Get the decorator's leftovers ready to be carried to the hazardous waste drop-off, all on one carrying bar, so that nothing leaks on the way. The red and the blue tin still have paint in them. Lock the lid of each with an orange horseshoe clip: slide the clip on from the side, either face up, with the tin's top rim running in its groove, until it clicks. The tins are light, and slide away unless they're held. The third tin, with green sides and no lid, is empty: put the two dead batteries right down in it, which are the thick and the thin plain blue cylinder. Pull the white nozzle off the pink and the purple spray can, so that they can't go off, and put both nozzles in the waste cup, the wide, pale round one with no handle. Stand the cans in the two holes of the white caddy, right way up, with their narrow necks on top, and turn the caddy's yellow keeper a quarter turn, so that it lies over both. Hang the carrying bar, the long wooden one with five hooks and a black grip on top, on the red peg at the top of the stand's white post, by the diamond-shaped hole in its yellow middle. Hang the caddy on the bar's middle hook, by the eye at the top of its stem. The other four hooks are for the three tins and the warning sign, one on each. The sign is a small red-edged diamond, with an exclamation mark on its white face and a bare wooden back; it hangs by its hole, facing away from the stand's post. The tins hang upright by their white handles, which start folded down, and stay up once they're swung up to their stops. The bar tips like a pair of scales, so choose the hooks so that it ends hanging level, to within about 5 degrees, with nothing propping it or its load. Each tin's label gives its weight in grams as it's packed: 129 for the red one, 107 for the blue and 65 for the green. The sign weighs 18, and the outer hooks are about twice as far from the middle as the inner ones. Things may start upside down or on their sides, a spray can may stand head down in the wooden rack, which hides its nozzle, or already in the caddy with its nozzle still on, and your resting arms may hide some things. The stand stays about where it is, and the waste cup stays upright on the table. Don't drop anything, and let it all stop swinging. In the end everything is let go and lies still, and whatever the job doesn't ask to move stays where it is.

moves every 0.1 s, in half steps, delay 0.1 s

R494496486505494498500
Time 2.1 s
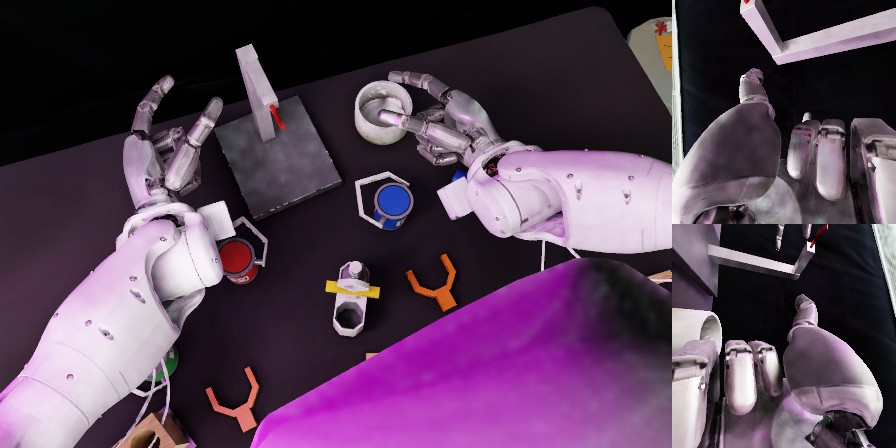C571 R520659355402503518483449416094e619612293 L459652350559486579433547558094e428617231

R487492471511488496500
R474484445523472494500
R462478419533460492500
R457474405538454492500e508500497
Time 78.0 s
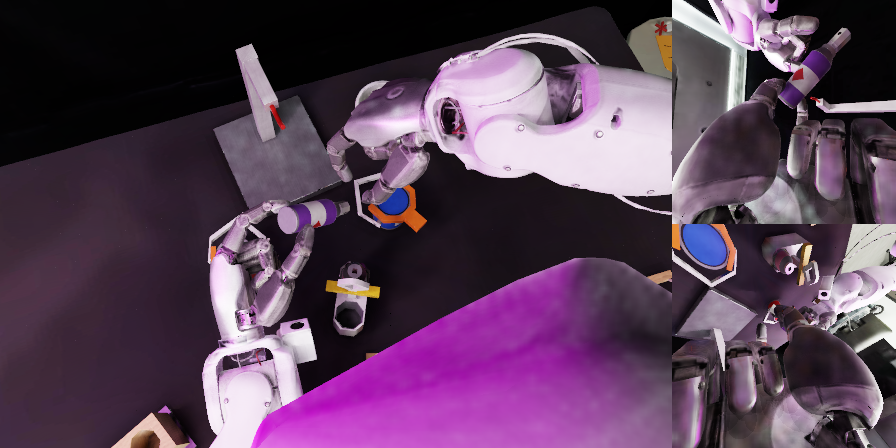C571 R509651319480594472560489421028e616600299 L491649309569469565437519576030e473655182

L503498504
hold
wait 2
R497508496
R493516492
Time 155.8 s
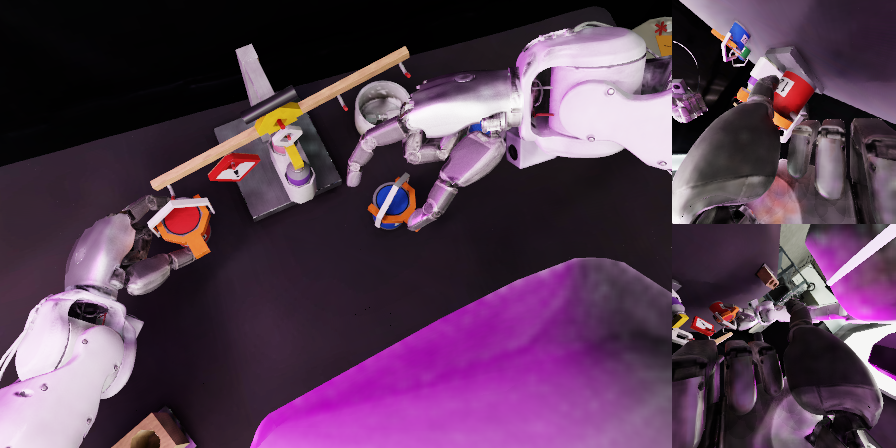C571 R518629307453567443578501437065e631593292 L448677315564564542444501583048e418611205

L493508519
L494506517
L496504513
L497504512
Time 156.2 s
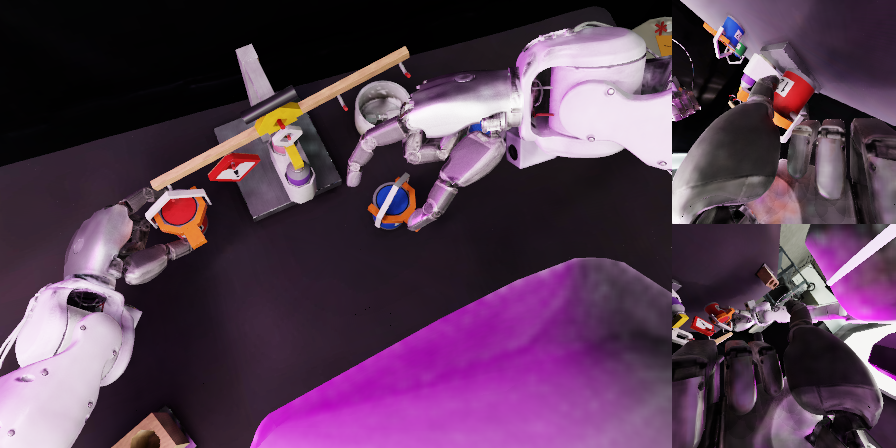C571 R518629307453567443578501437065e631593292 L447678318564564542444501583048e419613207

L497506512
L498506513
L500504513
L501508507
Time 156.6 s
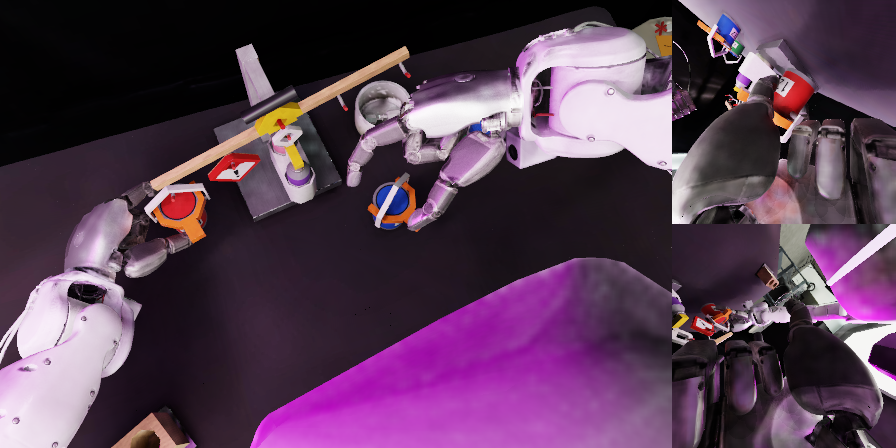C571 R518629307453567443578501437065e631593292 L446680321564564542444501583048e420615210

L501514503
L507526504
L514534507
L522538509
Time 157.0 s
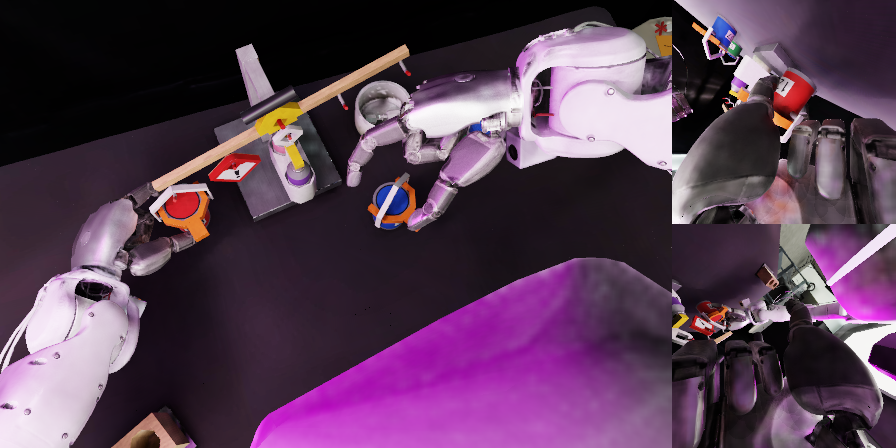C571 R518629307453567443578501437065e631593292 L447684322564564543444501583048e421617212

L526538511
L524532510
L522524509
L513512506
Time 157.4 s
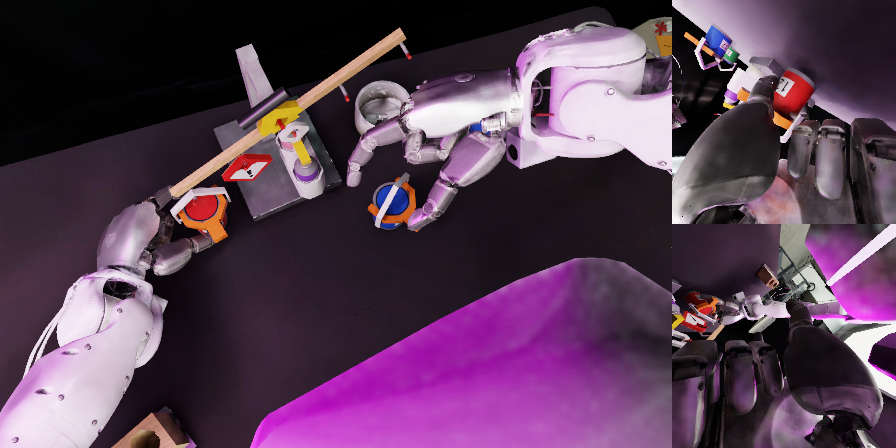C571 R518629307453567443578501437065e631593292 L451691324564564542444501583048e424621216

L504502502
hold
hold
hold
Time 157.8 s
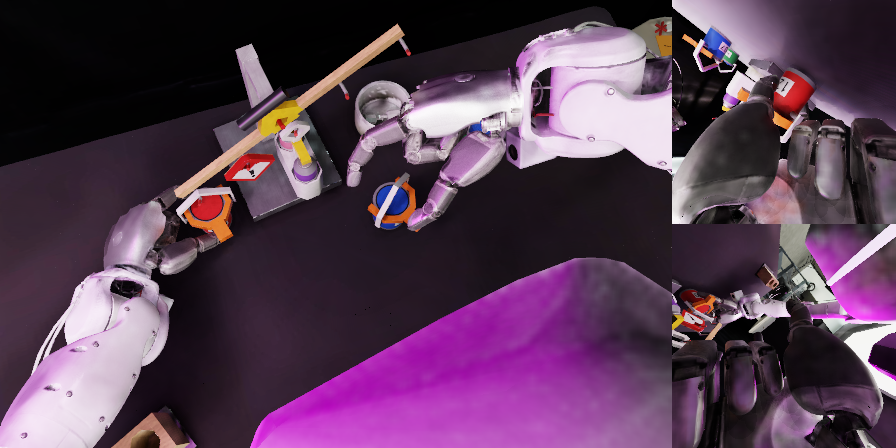C571 R518629307453567443578501437065e631593292 L452692324564564542444501583048e425622217

L500500500502500501522
L500500500502500501522
L501502498500500500512
hold
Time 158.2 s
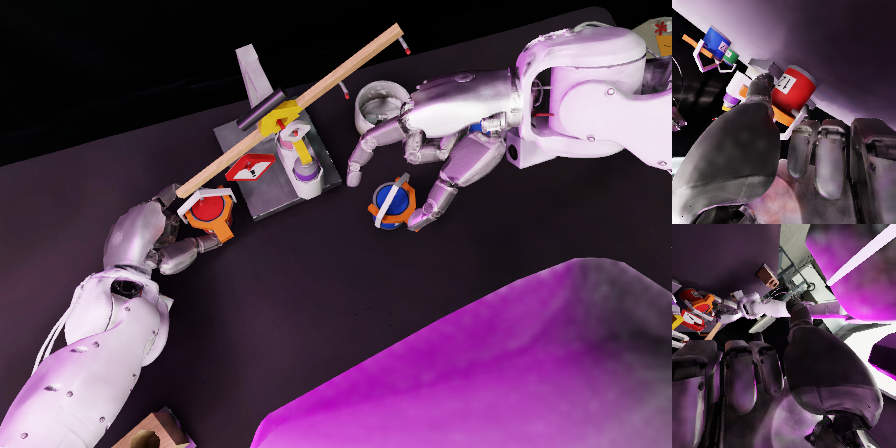C571 R518629307453567443578501437065e631593292 L452692324564564543444501583064e425622217

hold
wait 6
R508506511501508503500 L490498488
R518512522501518503500 L480496477
R540524546500536504500 L463490466
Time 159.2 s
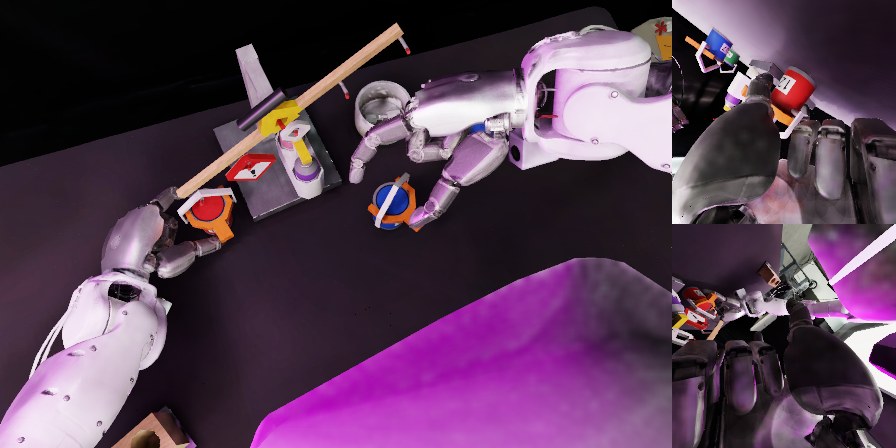C571 R519630309450567445575502434065e633593290 L451692323564564543444501583065e424621215

R554532567501552507500 L450482456
R566538579503560508506 L430464457
R571542582502564510506 L417450461
R573544583500566509506 L413444464
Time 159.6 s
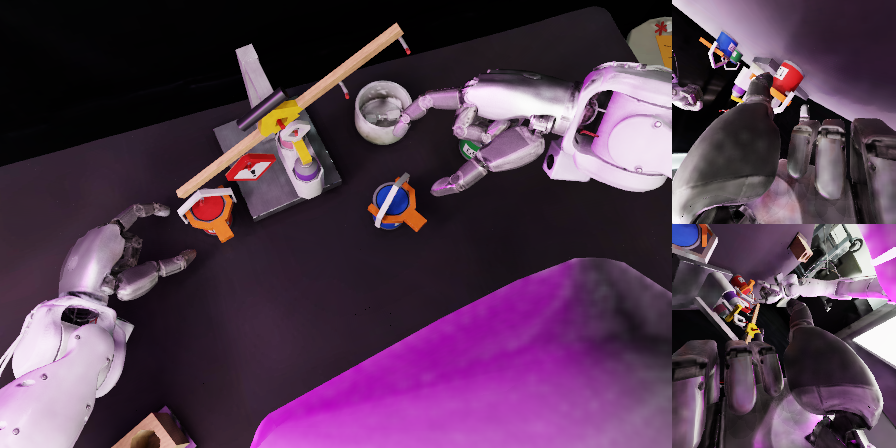C571 R530637323429564471543507410068e642593281 L439686314564564543444501583065e420615207

R572542584500566509500 L417446466
R569548576501564507500 L440462477
R567556568499560506500 L464478487
R563570553496552503500 L485488495
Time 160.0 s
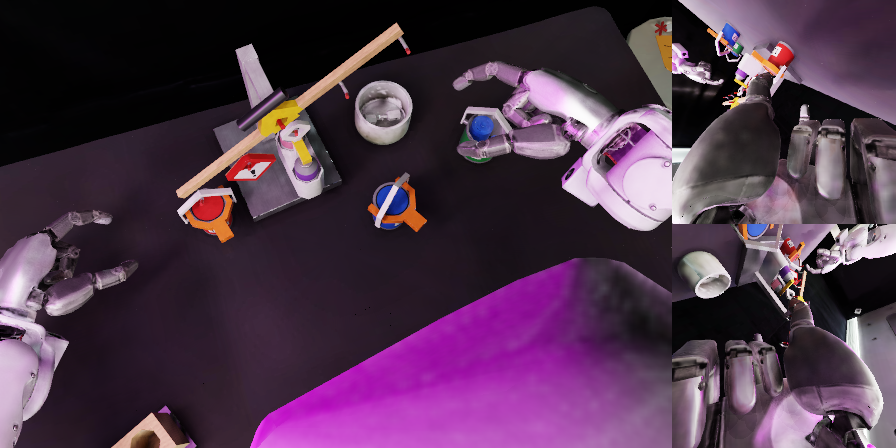C571 R544647341420559510494509401072e645595277 L424677308564564543444501583065e417608200

R557582539494546499500 L494496499
R549594526493540496500
R548604517491536496500
R542598510489532495500
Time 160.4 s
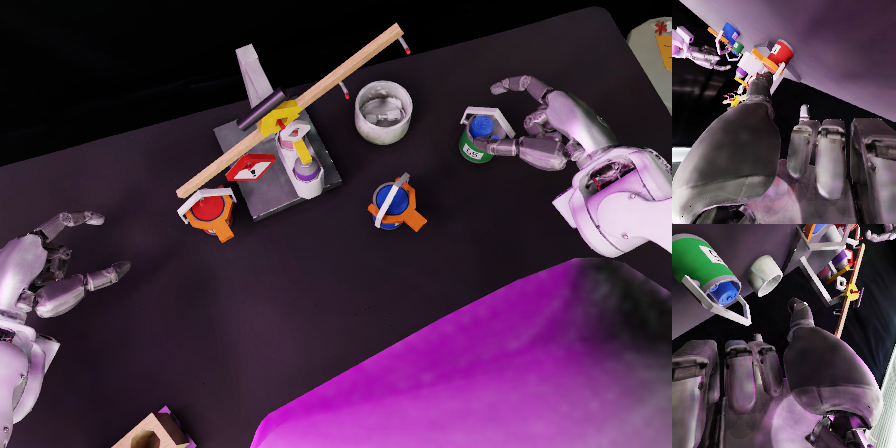C571 R556666350428561535460505408072e642601278 L423676307564564543444501583065e417607200

R539590508489528495500
R526562506493520496500
R514538503496512498500
R505518503e497520492
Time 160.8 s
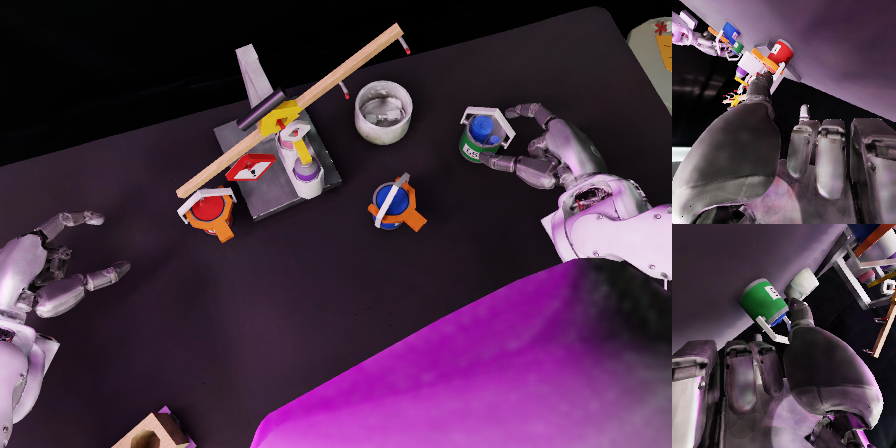C571 R563682352438565543444502417072e638608280 L423676307564564543444501583065e417607200

R500504500e503514490
hold
hold
hold
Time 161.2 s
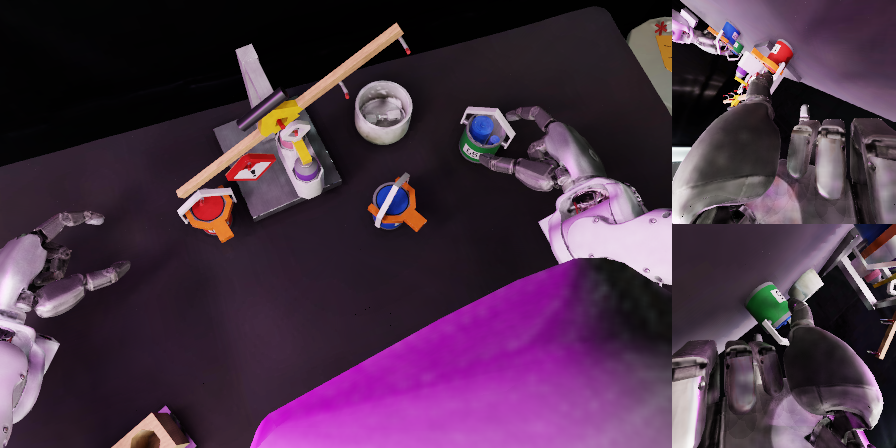C571 R563684352438565544443501418072e637611279 L423676307564564543444501583065e417607200

R490510506
R481518511
R476520513
R476520513
R484512505500498500474e491522496
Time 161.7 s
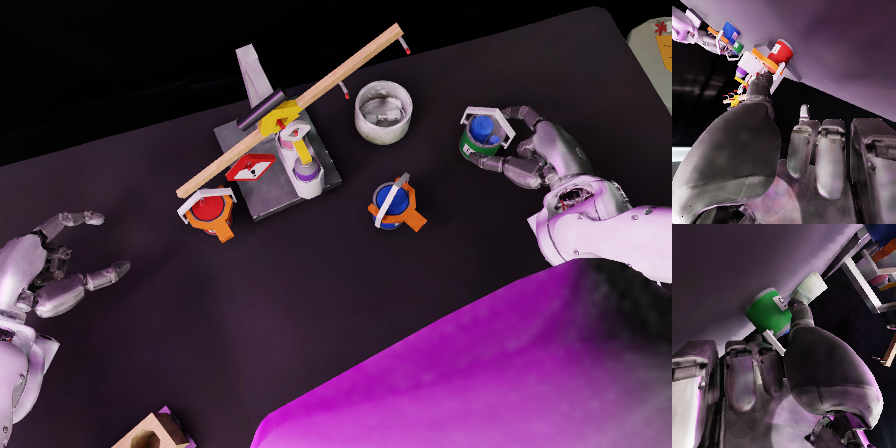C571 R560687355439566544443502418072e634614281 L423676307564564543444501583065e417607200

R496502500500498500474e500514491
R501502498500500500491
R500502500500500500492
R500502500500500500492
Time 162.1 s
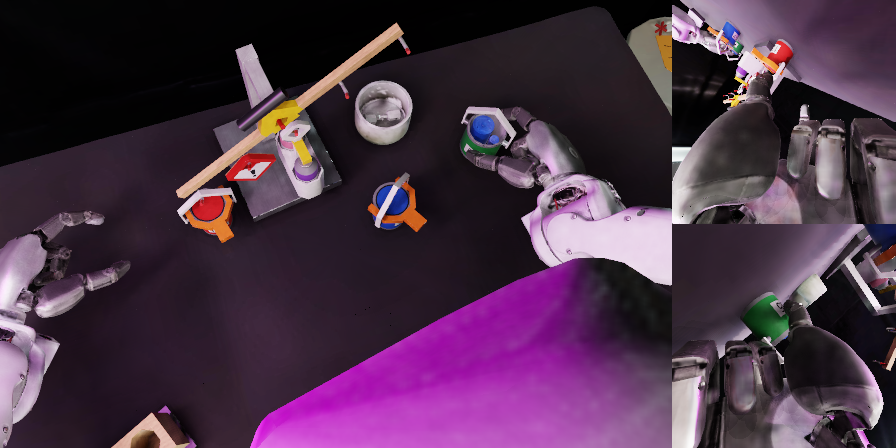C571 R558688355438565544444502417058e633616280 L423676307564564543444501583065e417607200

R501502498500500500492
hold
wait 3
R500486500
R500470500
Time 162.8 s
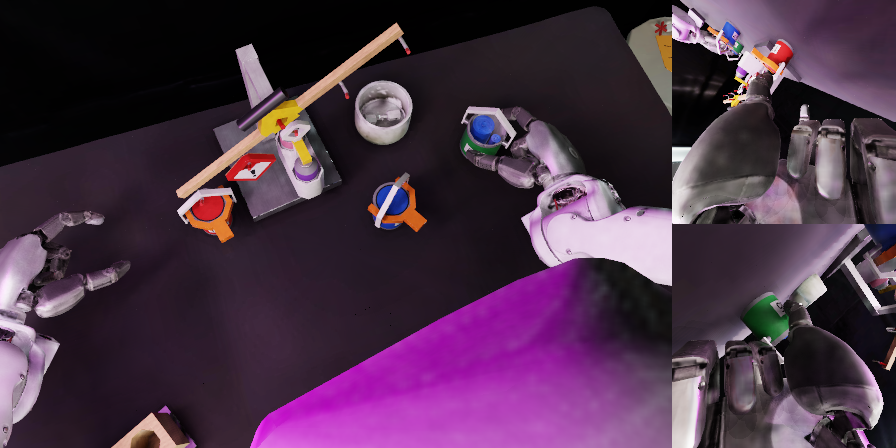C571 R558688355438565543444502417058e634616280 L423676307564564543444501583065e417607200

R481456497500492500490
R462454490500482500490
R434448481502468501490
R409444473502458501490e499492506
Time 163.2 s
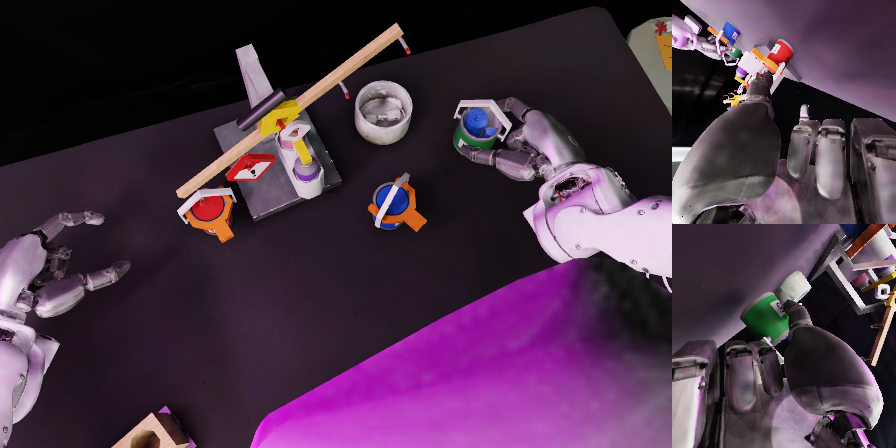C571 R552679353434566536453501412058e635612281 L423676307564564543444501583065e417607200

R398442472502454501490e492494512
R395442469502452501490
R394438470502452501490
R394438470502452501490
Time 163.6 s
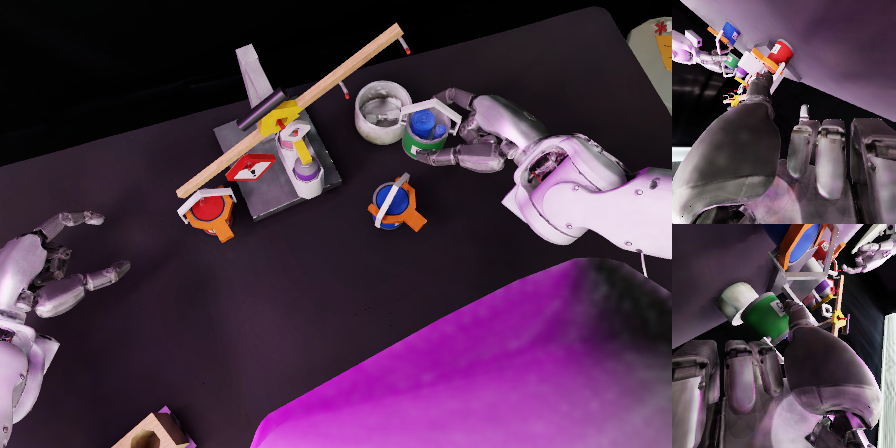C571 R531667346425566511486501401058e633610285 L423676307564564543444501583065e417607200

R401440471502454501490
R404444473500456500490
R433462483500470500490
R459476489502482501490
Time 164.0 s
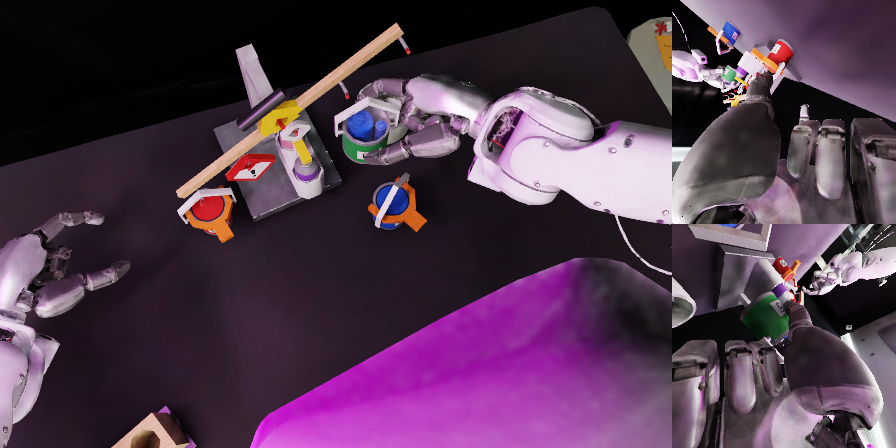C571 R512656340426566487519501402058e625608291 L423676307564564543444501583065e417607200

R481488493502492501490
R495494497
hold
hold
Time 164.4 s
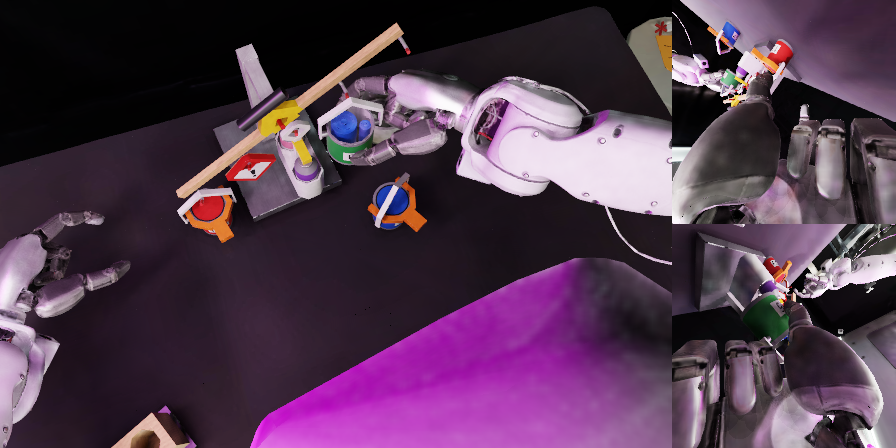C571 R508653338427566483525502403058e622608293 L423676307564564543444501583065e417607200

R499498506
R498498513503502504490
R496500513
R495506515
R495504515
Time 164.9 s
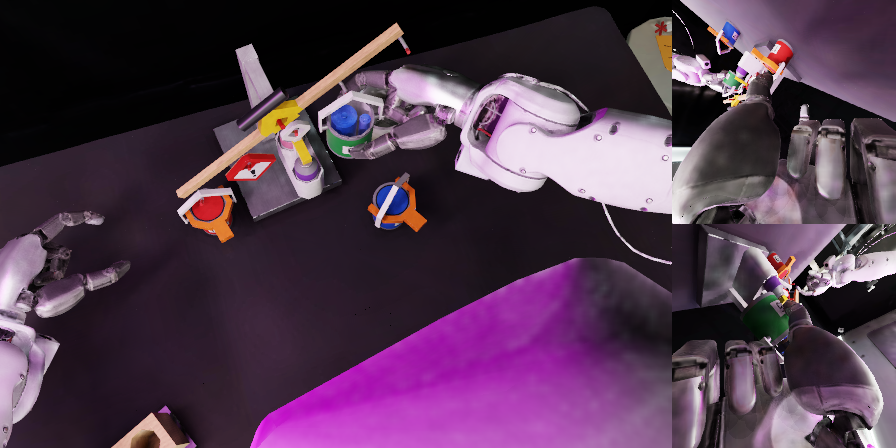C571 R508654341426565484523503403058e621609293 L423676307564564543444501583065e417607200

R493500514
R494502513
R496504509
R496504509
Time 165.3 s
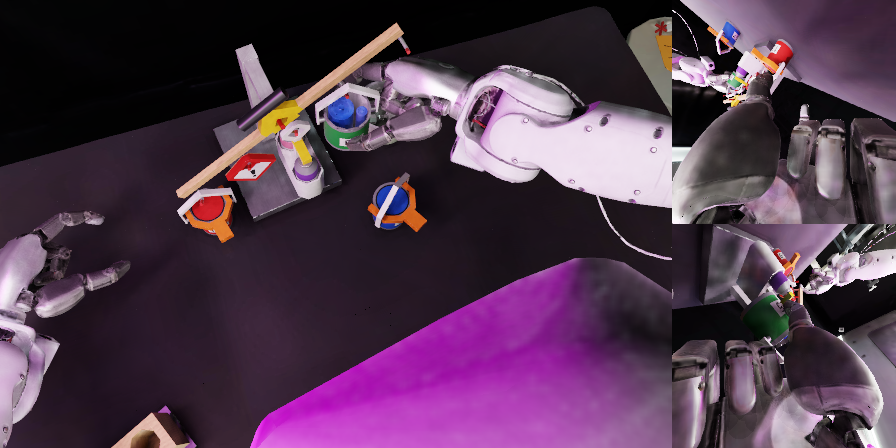C571 R507655344426565484523504403058e619609294 L423676307564564543444501583065e417607200

R496504509
R496504507
R496506505
R497510501
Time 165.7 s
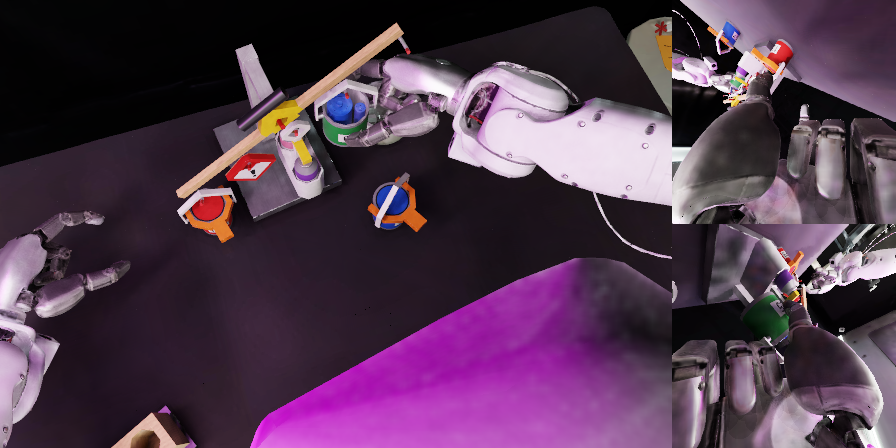C571 R507656346426565484523504403058e618610295 L423676307564564543444501583065e417607200

R500512500
R500506500
hold
hold
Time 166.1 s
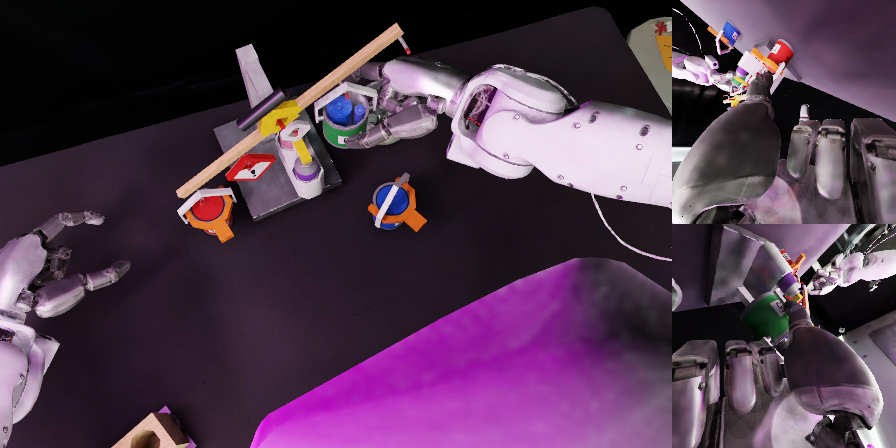C571 R507658346426565484524503403058e617611295 L423676307564564543444501583065e417607200

hold
R498500499500498500522
R498500499500498500522
R500500500500500500513
hold
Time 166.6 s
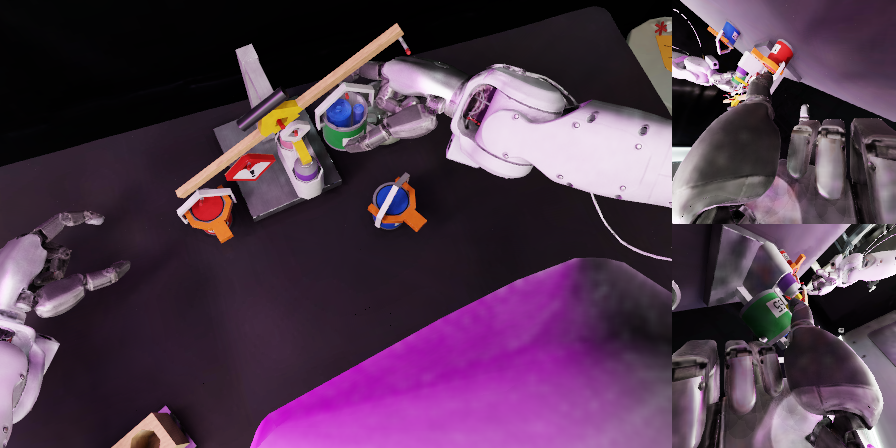C571 R506658346426565484524503403074e617611295 L423676307564564543444501583065e417607200

hold
hold
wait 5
R513494504
R526490506
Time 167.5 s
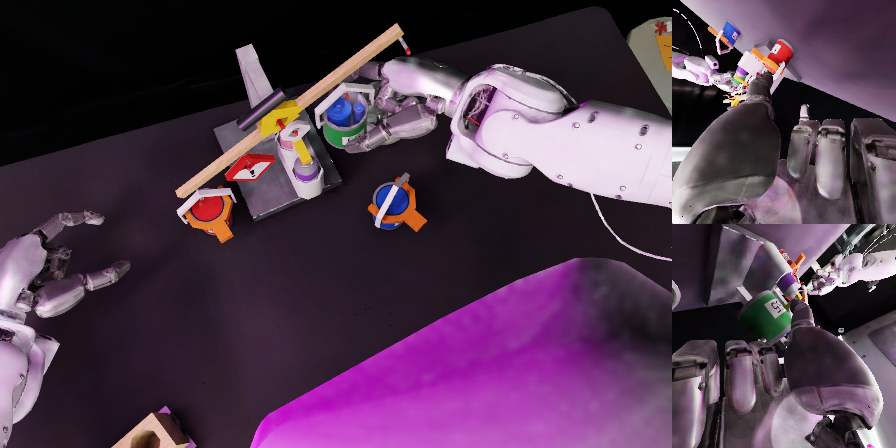C571 R507658346426565484524503403076e617610295 L423676307564564543444501583065e417607200

R543486508501498498500
R554486509502494496500
R556502499508482488479
R554518484511470481479
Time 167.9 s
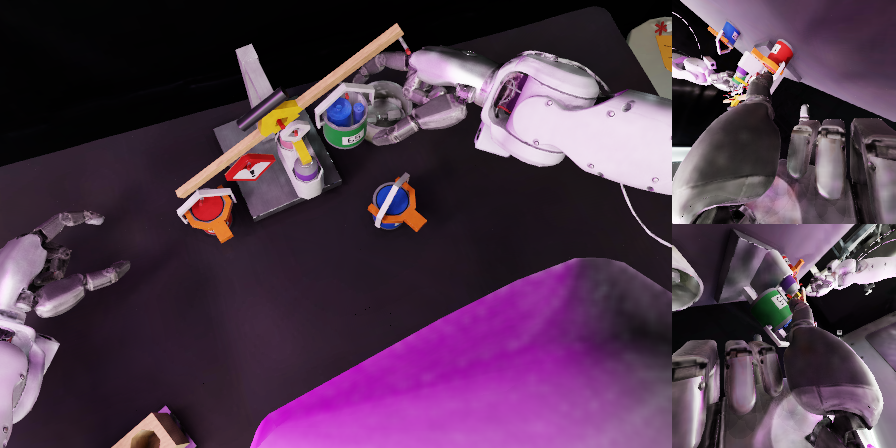C571 R517656348429568482529505404070e623607293 L423676307564564543444501583065e417607200

R549524477513464478471
R544524475516462477480
R531524468518458473483
R522524464519454471490
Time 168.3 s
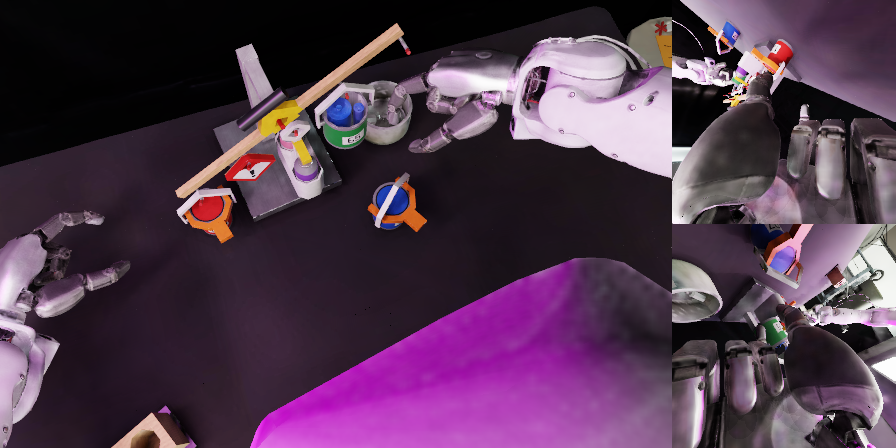C571 R528661342449581473555507417031e625602294 L423676307564564543444501583065e417607200

R502520461519454471500
R485518457519456471500
R483510467511468481500
R487504480507480490500
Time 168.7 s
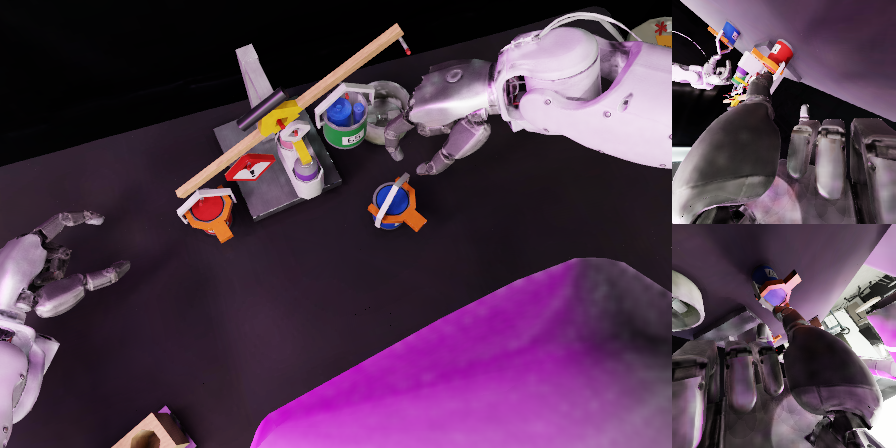C571 R529666334476593472580503440024e621599297 L423676307564564543444501583065e417607200

R495502491504490495500
hold
hold
hold
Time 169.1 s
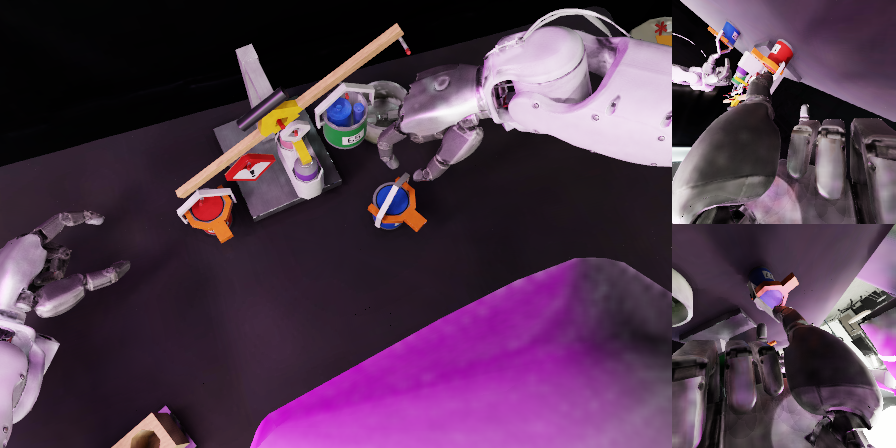C571 R528666333481595473584501446024e619598298 L423676307564564543444501583065e417607200

R497508496
R496516494
R495522493
R495526493
R495524493
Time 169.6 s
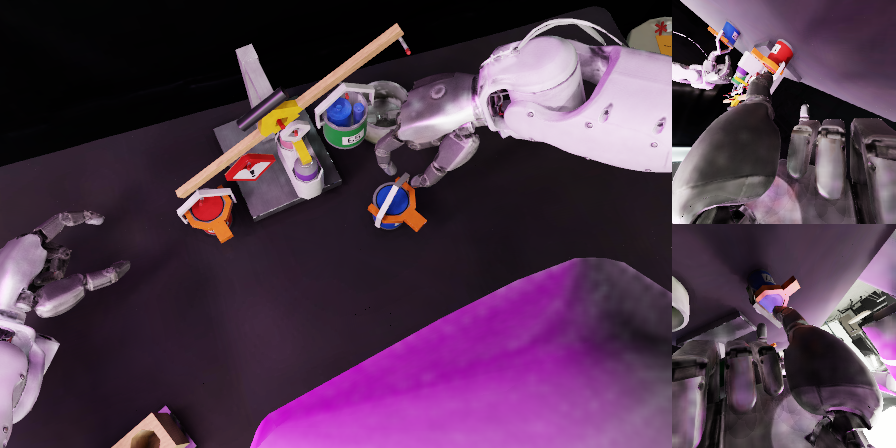C571 R527670331481595473584501446024e618599298 L423676307564564543444501583065e417607200

R495520493498502499500
R497510496498502499477
R498502499500500500477
hold
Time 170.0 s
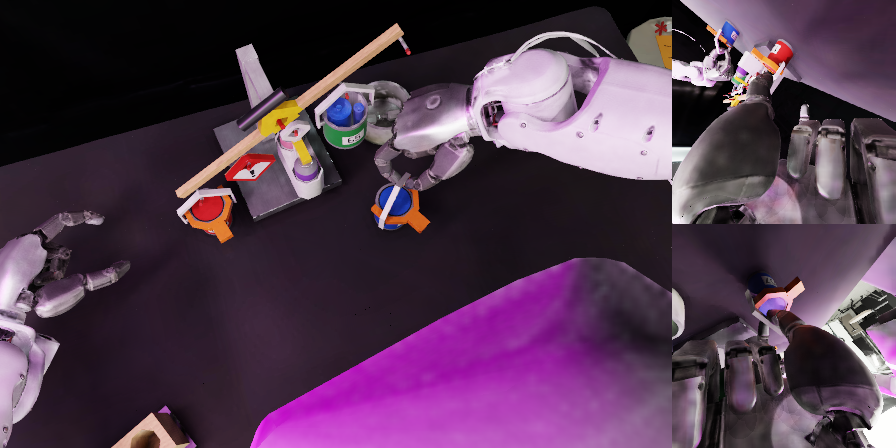C571 R527673330482594473584501445006e617601298 L423676307564564543444501583065e417607200

hold
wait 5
R500484500
R500470500
R513452515500514500497
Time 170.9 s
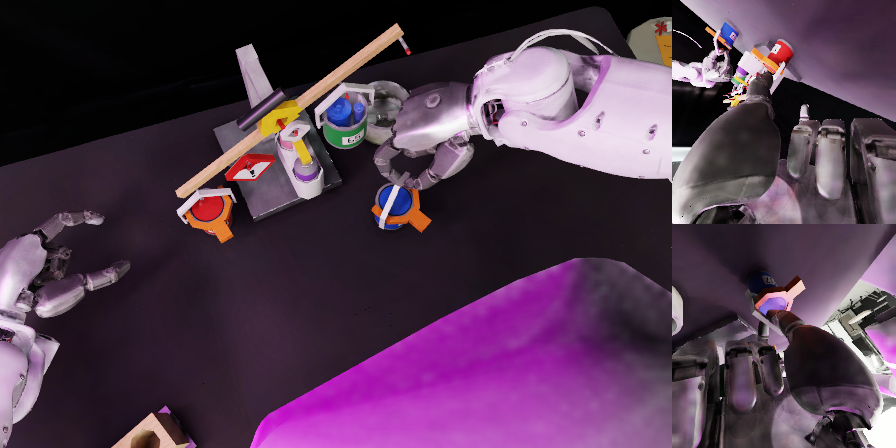C571 R526671330482595473584501446006e618600298 L423676307564564543444501583065e417607200

R527438527500526500497
R540422542500540500497
R545412553498554499497
R527406553498556499497
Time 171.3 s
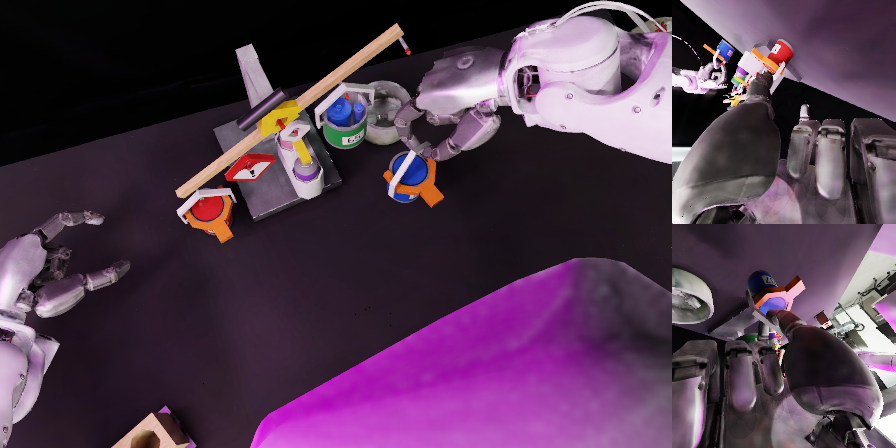C571 R531656337475594478568501427006e626594295 L423676307564564543444501583065e417607200

R508402546501556498497
R488406539501552498497
R473410533500546500497
R472436520500532500497
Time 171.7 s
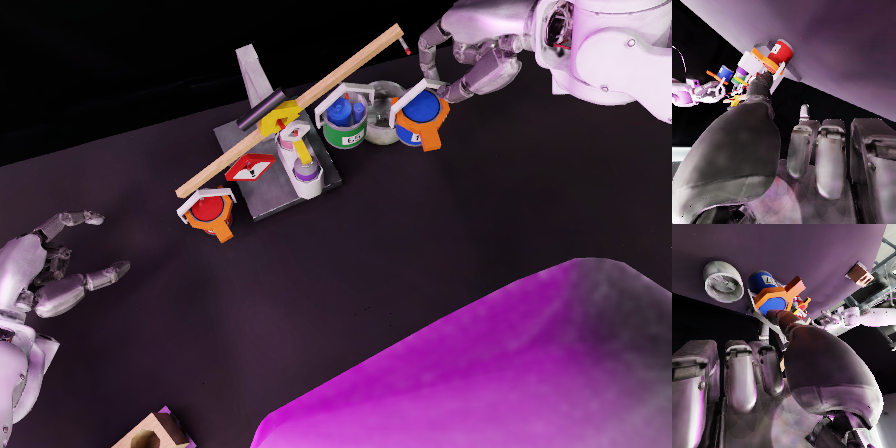C571 R530635347469595490532500405006e630589293 L423676307564564543444501583065e417607200

R482462509498518499497
R491482505500508500497e492482507
R499496502e499484502
hold
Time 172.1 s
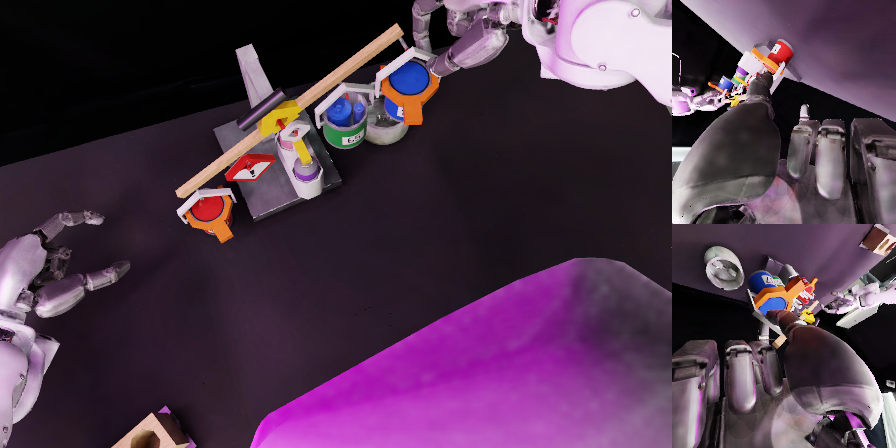C571 R526628349468595494520500402006e627586295 L423676307564564543444501583065e417607200

hold
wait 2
R500500500497500501497
R502502501
R498506508
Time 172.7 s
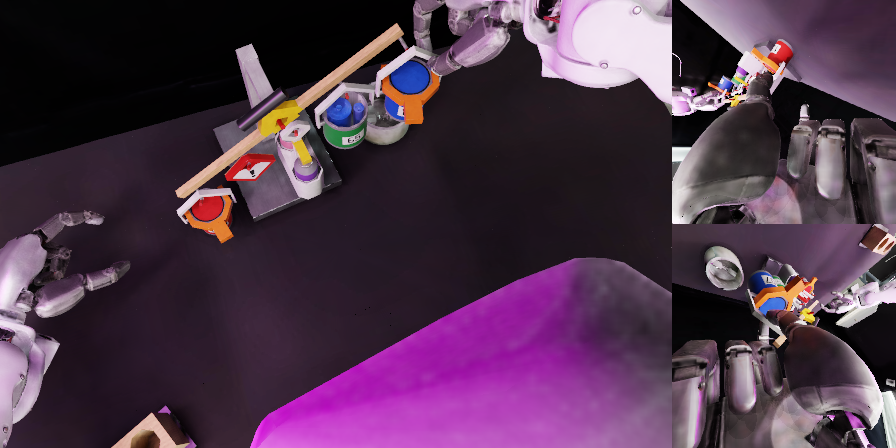C571 R527628349468594493520499402006e626586295 L423676307564564543444501583065e417607200

R497508516
R496506518
R495506515e488484507
R496506513e488482507
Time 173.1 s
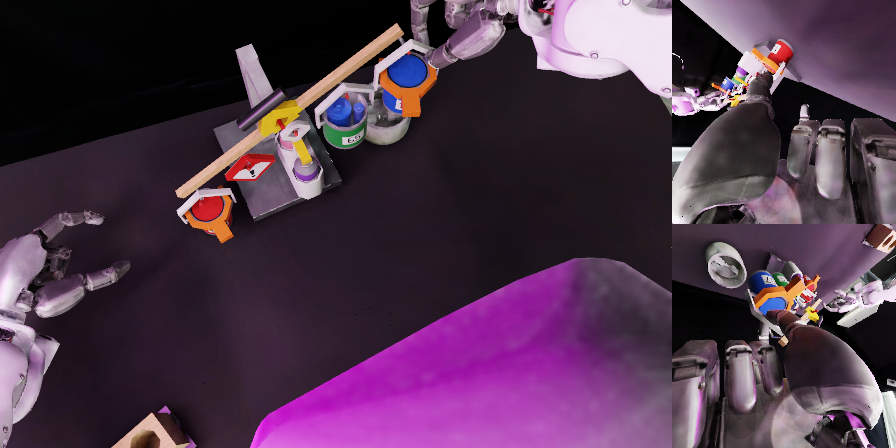C571 R526629352468594493520499402006e625586296 L423676307564564543444501583065e417607200

R496502513
R497506512
R497506512
R496510507
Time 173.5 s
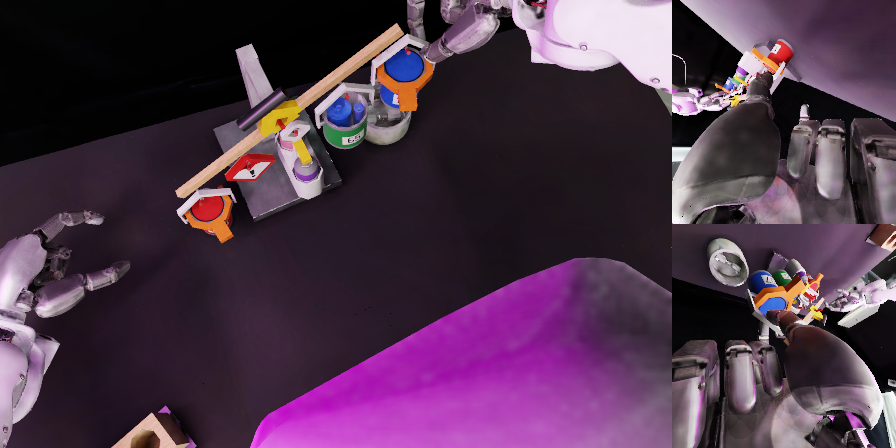C571 R525630355468594493520499402006e623584298 L423676307564564543444501583065e417607200

R498514504
R503524504
R505532503e497496501
R505540503e496496503
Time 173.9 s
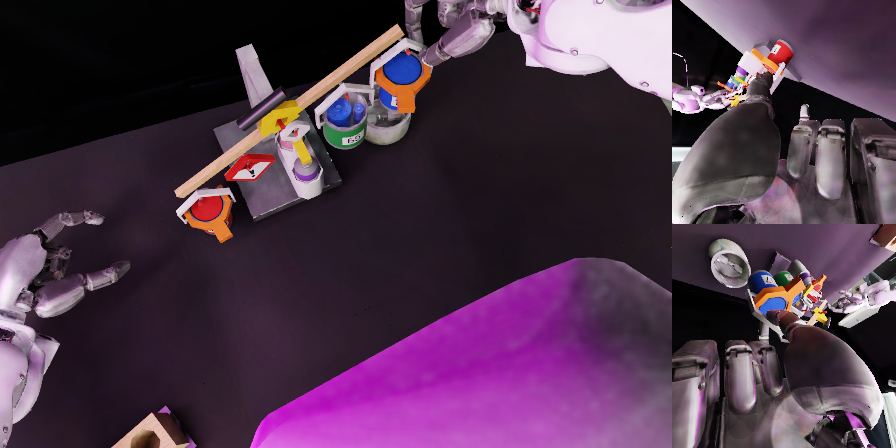C571 R525635356468594493520499402006e622585298 L423676307564564543444501583065e417607200

R505542503
R503546499
R500546500
R498548499
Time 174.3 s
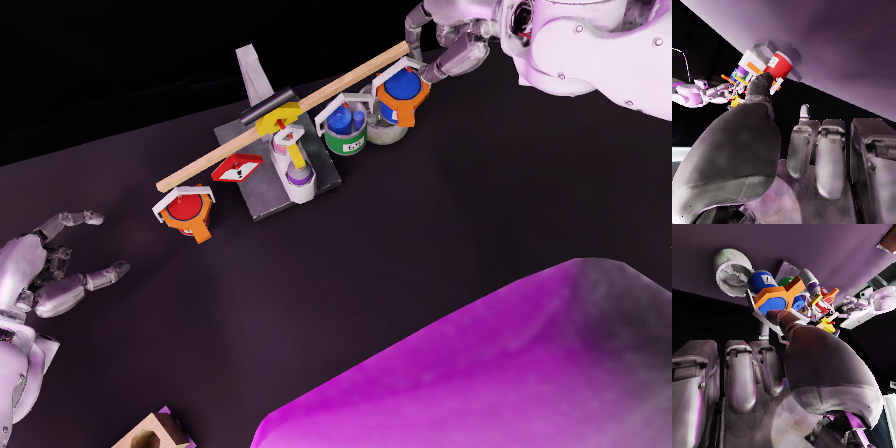C571 R526644356468594493520499402006e622586298 L423676307564564543444501583065e417607200

R497548496
R495540496
R495534497
R496518498
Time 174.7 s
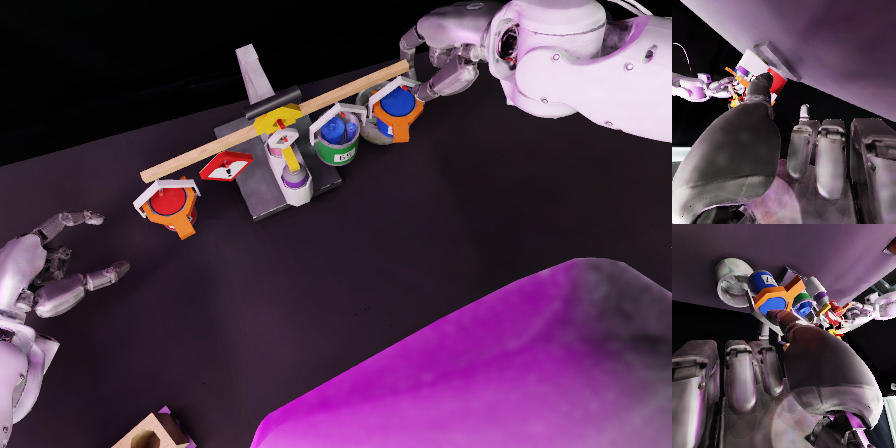C571 R526653356468594493520499402006e620590299 L423676307564564543444501583065e417607200

R498506499
R500500500
hold
hold
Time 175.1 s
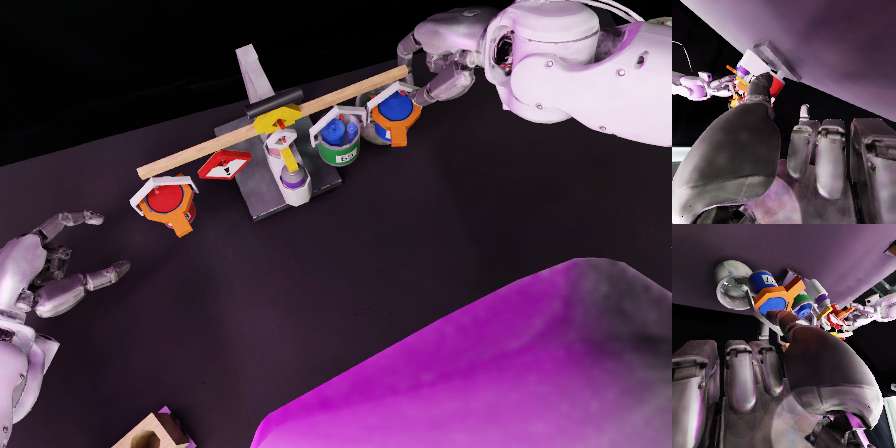C571 R525654356468594493520499402006e619590299 L423676307564564543444501583065e417607200

hold
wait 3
R500500500498502499520
R500502500498502499520
R500500500500500500512
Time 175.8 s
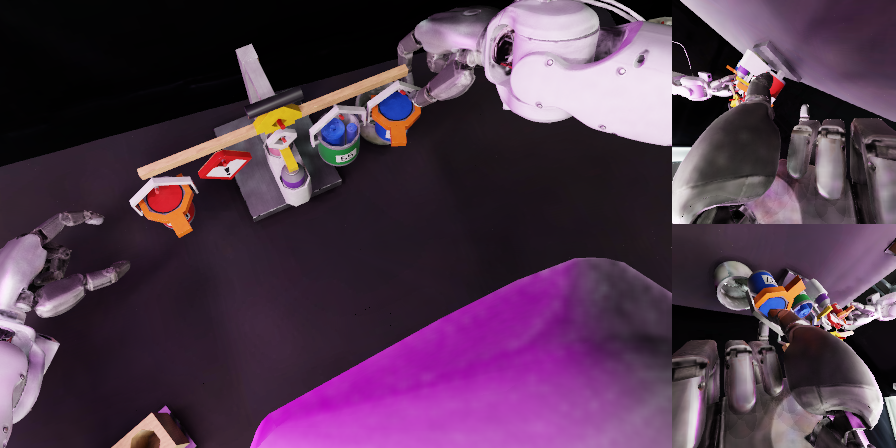C571 R525654356468594492519499402014e619590299 L423676307564564543444501583065e417607200

hold
hold
hold
hold
